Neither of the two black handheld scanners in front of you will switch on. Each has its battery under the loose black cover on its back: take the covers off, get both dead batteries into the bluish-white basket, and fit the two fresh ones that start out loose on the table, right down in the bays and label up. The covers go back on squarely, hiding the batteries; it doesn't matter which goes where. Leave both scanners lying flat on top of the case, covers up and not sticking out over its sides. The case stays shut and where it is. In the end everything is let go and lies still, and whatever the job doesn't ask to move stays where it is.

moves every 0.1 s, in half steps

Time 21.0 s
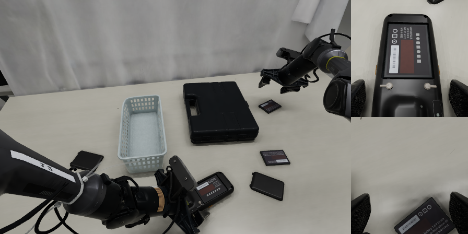C544 R588616407488587548596522485081 L513627305565567536549500413088

R498494476481546492500
R498492476483546490500
R500490478487548489500
R500490478489548489500
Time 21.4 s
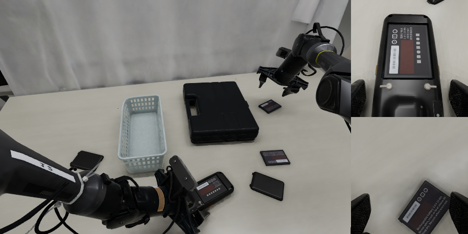C544 R588616404503591540590515458081 L513627305565567536549500413088

R500496480493548487500
R502500480493548485500
R502508482498548484500
R502512482498546484500
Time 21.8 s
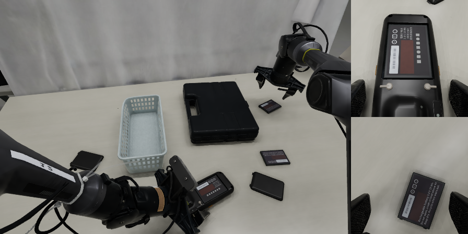C544 R588616401520592534576508435081 L513627305565567536549500413088

R501510488499532486500
R503510490501528486500
R501518490501526486500
R503522488501528486500
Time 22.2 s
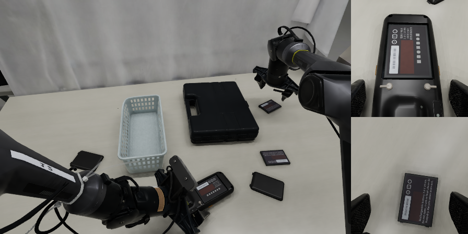C544 R589616400531590531563505423081 L513627305565567536549500413088

R501526488502528484500
R499526488504528484500
R501520490501520488500
R501512492499510492500
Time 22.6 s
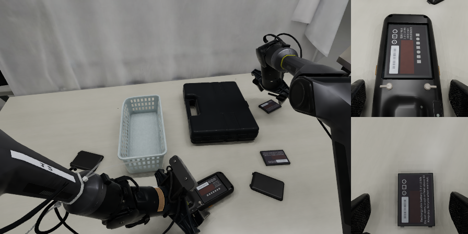C544 R588619399541587528552504415081 L513627305565567536549500413088

R501508494499502494500
R502504496
R502504498
hold
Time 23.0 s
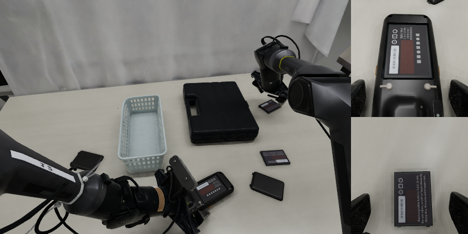C544 R589620398542587527551502414081 L513627305565567536549500413088

hold
hold
hold
R498498502
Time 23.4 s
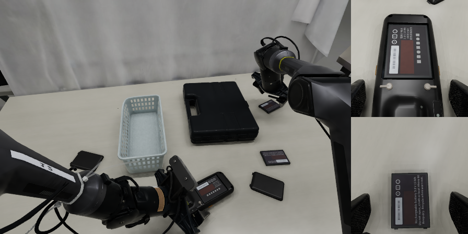C544 R589620397543586526551500414081 L513627305565567536549500413088

R498498504
R498496504
R498496504
R500496504
R500506504502500500486 L500500500500498500469
R502516504502500502486 L502500500500498500469
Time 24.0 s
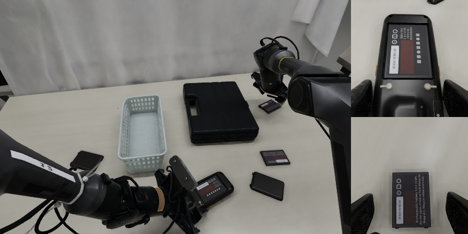C544 R589620398543586527552501414070 L513627305565567536549500413072

R502526504500500500493 L500500500500498500483
R502536502 L500500498500500500489
R502542498 L500500500500500500489
R504544498 L500500500500500500489
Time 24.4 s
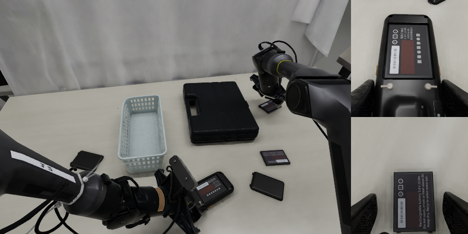C544 R589624398543586528552501414067 L513627305565567537549500413069

R504540500 L498472502502500500490
R504540500 L494442503504502502490
R502532498 L494442503
R502522496 L484434517514506505490
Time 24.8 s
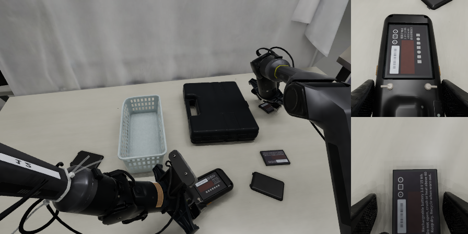C544 R589628399543586528552501415067 L512622305563568537548503412069

R502514496 L473432530521508512490
R502512496 L471438533523508512490
R502512496 L464436543527508517490
R502512496 L459434548530510519490
